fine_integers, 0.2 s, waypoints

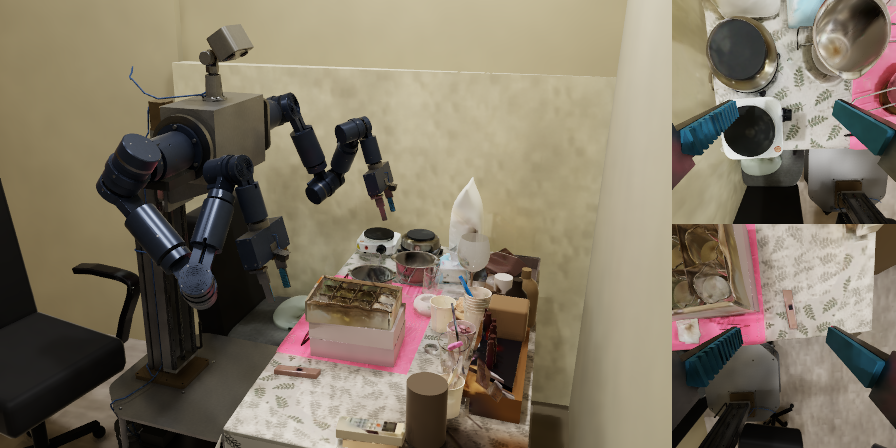R 337 -323 213, 28 0 -96, -3 -100 0, 78. L 397 427 174, 30 0 -95, 0 -100 0, 91. Camera 959 -1611 900, -32 88 -34, 94 35 0
33706,-32300,21321,31104,-399,4385,7819,39725,42735,17401,-31050,43,-4773,9147

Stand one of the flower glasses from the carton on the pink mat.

35652,-26480,22333,30890,-1302,4614,4897,39634,42561,17212,-31054,56,-4771,9140
